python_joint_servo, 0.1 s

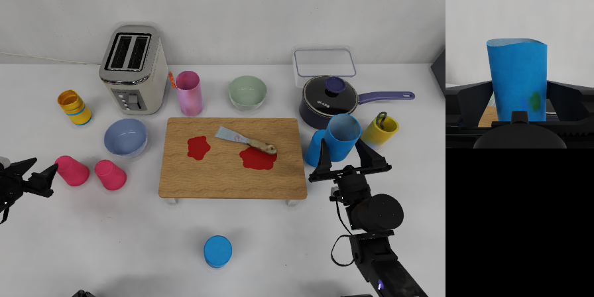R joints 5 60 22 44 -3 175, 359 -269 238, 99 13 10, 12 -99 8, 68. L joints 43 71 56 -32 48 38, 318 422 197, 84 -23 -49, 26 97 -1, 55. Camera 43 -12 789, 47 1 -88, 1 -100 -1
right.servo_j([0.090, 1.043, 0.384, 0.770, -0.045, 3.062])
right.gripper.move(0.068)
left.servo_j([0.759, 1.247, 0.976, -0.552, 0.841, 0.665])
left.gripper.move(0.055)

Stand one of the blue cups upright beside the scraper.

right.servo_j([0.261, 1.023, 0.365, 0.768, 0.138, 3.056])
right.gripper.move(0.053)
left.gripper.move(0.056)
